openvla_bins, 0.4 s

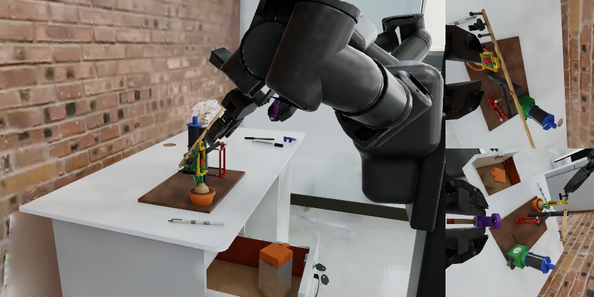R 185 -111 1268, -61 72 -32, -63 -21 75, 18. L -15 -28 947, -43 60 67, 61 -35 71, 30. Camera 423, 0 -96 -27

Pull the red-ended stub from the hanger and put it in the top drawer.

128 128 128 128 128 128 0 189 141 123 162 185 147 95
